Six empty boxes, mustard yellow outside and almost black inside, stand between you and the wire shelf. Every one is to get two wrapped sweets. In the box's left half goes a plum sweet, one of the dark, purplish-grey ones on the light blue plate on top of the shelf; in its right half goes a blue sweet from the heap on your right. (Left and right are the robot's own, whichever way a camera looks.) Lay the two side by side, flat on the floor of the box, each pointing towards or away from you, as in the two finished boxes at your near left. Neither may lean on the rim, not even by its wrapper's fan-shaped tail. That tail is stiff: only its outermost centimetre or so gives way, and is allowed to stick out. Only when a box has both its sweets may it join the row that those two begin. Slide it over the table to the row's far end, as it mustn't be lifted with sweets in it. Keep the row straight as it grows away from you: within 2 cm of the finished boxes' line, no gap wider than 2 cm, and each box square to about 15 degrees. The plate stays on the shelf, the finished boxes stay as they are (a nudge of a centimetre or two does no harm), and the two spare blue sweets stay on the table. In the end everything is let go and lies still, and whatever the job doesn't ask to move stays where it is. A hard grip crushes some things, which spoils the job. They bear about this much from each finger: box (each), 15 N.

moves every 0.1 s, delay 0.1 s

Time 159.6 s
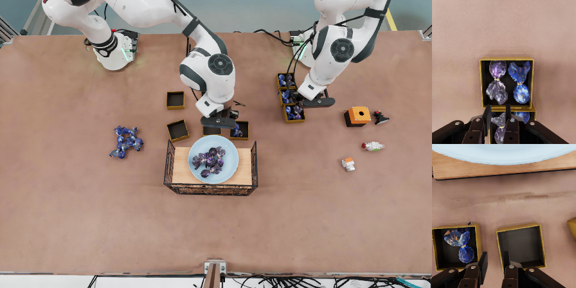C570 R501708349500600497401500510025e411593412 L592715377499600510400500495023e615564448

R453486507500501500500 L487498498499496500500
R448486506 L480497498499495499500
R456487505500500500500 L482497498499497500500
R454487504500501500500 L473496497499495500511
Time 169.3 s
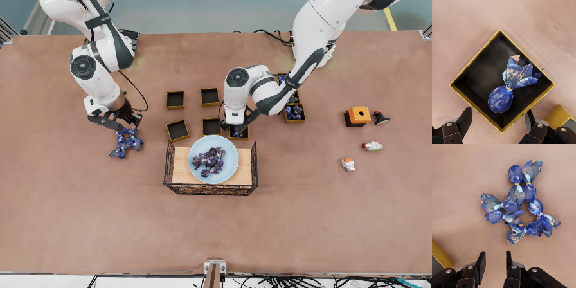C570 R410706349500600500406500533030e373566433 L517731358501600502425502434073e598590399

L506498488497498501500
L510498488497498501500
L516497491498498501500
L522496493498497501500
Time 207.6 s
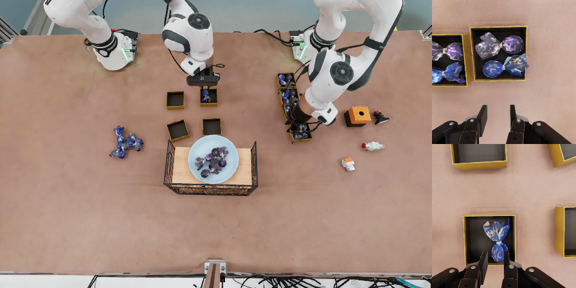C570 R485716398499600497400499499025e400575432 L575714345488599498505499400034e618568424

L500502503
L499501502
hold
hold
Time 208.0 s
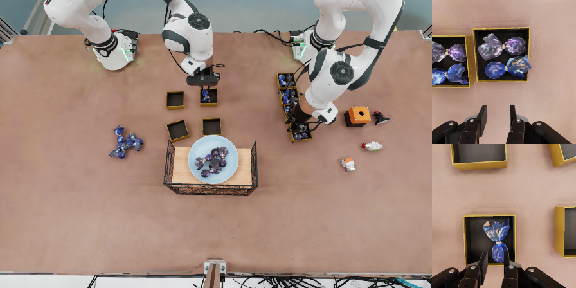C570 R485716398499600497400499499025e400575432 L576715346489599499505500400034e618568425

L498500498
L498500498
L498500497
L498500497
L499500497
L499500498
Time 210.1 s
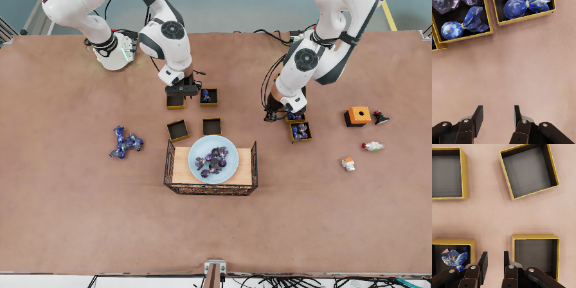C570 R465711383499600497400498496025e388570434 L552714360489599502485500401045e613568427

R460489484 L465500518497509496500
R468491488 L471501514497506497500
R466491487500500499500 L469502515498507497508
R465491487501499499500 L469502516498507497508
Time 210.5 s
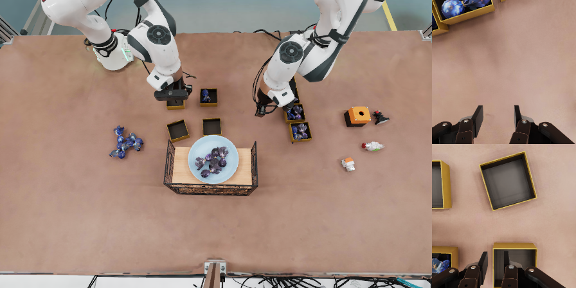C570 R455709377498600498400498494025e384568435 L543713366490600501477499403045e610568427

R460490484 L465502518498509496508
R456491480501499498505 L465502518497508496500
R454491479500499498505 L467503516497507497500
R458492482500499498505 L473503512498506497500
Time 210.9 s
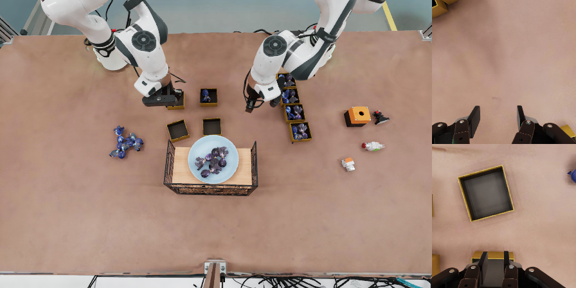C570 R444708371498600499400498492027e380567436 L533713372492600501468499405053e608569427

R462493485 L473504513498506497505
R466494486 L471504513498507497505
R470494488500500498500 L464505517497508497509
R473495489 L459506520497510497500
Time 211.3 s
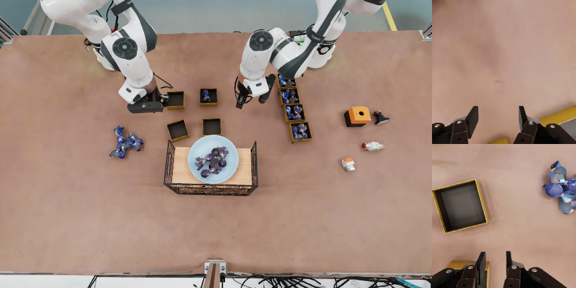C570 R432707364498600499400498491030e377566436 L525713377493600502461499408058e605571425

R475495491 L458506521498510497500
R472495488500500498500 L457507522498510497500
R467495485501499498500 L457508520498510497500
R463495482 L456510520497510497500
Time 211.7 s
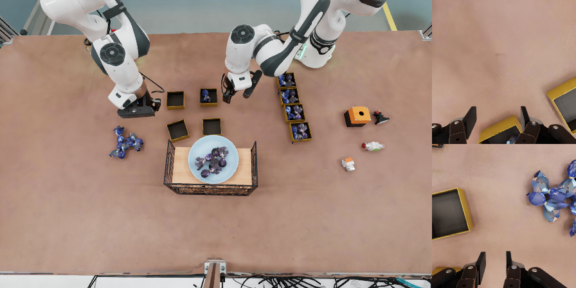C570 R424707359498600499401498489030e375566436 L513713384495600502451499413062e600573423

R472495488 L468509513497507497500
R473495488 L467510513497506497508
R474495487500500498500 L466510513497507497508
R470495484500499498500 L461510515496509497508
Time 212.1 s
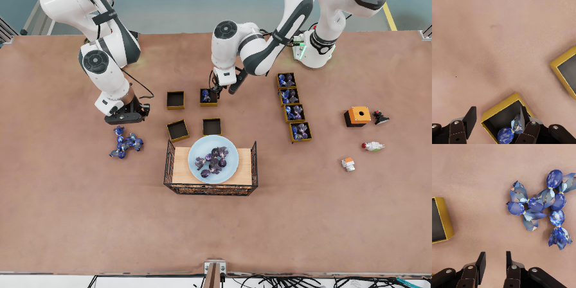C570 R414707354498600500401498488030e373566435 L502715391496600503444500417065e594577420

R477495488 L469509511496507498500
R481495489 L469510511496506498500
R488495492 L472510509496506498500
R491495493 L474510508496506497500
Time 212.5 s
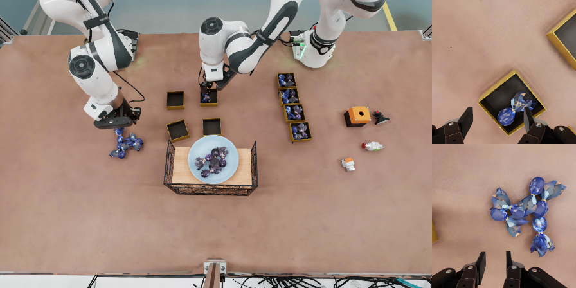C570 R406707350498600500401498487030e372566434 L493716396497600503437501422070e588580419

R492496493 L475510507496505497500
R493496494 L478509504496504498500
R496497496 L482509502496504498506
R499497497 L486508499495503498506
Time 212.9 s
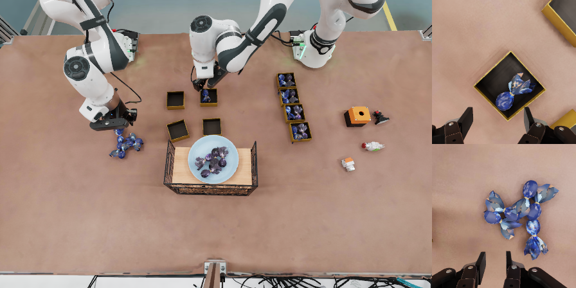C570 R403707348499600500401499486030e371566434 L486717401498600504433502426070e584584417

R501497498 L488508498495503498506
R502497499 L489507498495503498500
R502497499 L490507498495502499500
R502497499 L490507499495502499500
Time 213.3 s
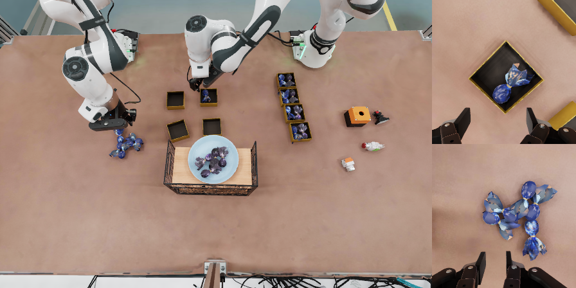C570 R403707348499600500401499487030e371566434 L482718402499600504431502428076e582586417

R501497499 L491507498495502499500
R501498499 L494506497495502498500
L496506495495502498500
R502499501 L497505494495501498500
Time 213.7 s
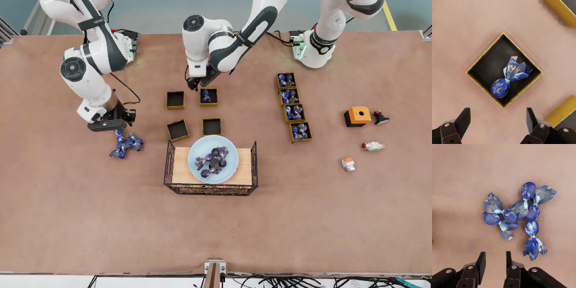C570 R403706347500600500401500488030e371566434 L480718403499600504430503429076e580587417

R502500502 L498505493495501499500
R501500501 L499505494495501499500
R501500501 L499506494495501499500
L498505496495500499500
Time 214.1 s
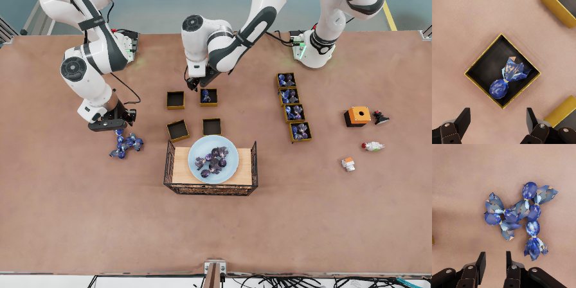C570 R403706347500600500401500487030e371566434 L480718403500600503429502429076e580587417

L498503498497500500500
L498501499
hold
hold
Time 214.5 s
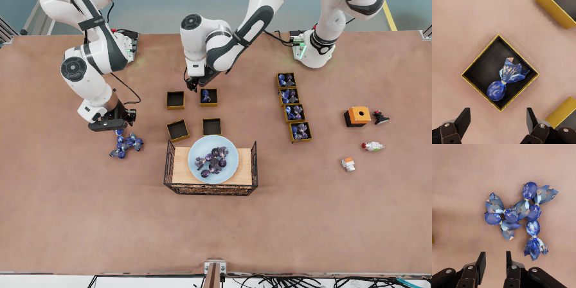C570 R403706347500600500401500487030e371566434 L480719402501600500429500430076e579588417

hold
hold
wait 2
L500509500500499500500
L501518500
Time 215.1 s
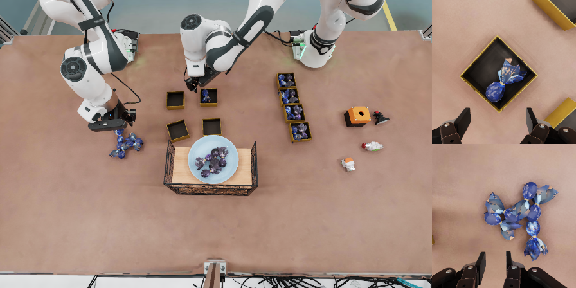C570 R403706347500600500401500487030e371566434 L480719402500600500429500429076e578588417

L501526500
L500531502
L499531503
L498528503
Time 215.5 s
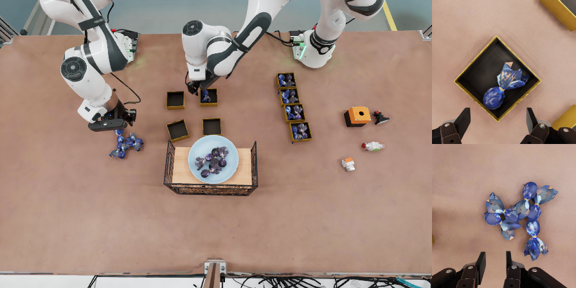C570 R403706347500600500401500487030e371566434 L480726401501600500430500429076e577591416

L498518502
L497509500
L500502497
L503498493
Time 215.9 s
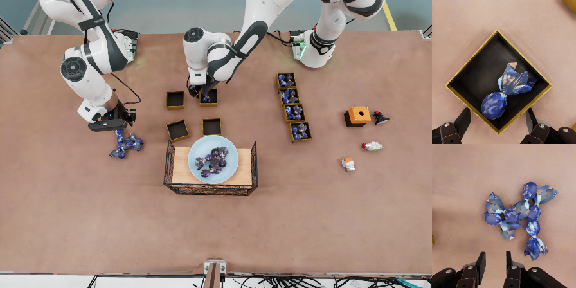C570 R403706347500600500401500487030e371566434 L481732402501600500430501429076e574594414

L507497491
L511496490
L518495493500502501500
L524495497500504501500
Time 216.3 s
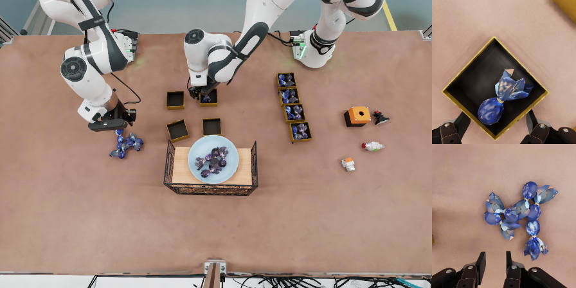C570 R403706347500600500401500487030e371566434 L481732400501600500431500428076e575594414

L532494498500505500500
L538493497500505500500
L544491491499503500500
L548490485
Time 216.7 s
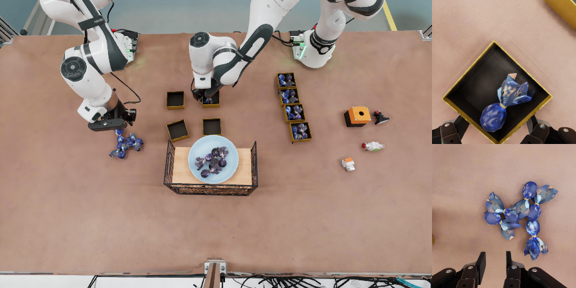C570 R403706347500600500401500487030e371566434 L486733398500600500429500429076e577592413

L552490479
L553491475499501499500
L544491481
L543492481500500500500
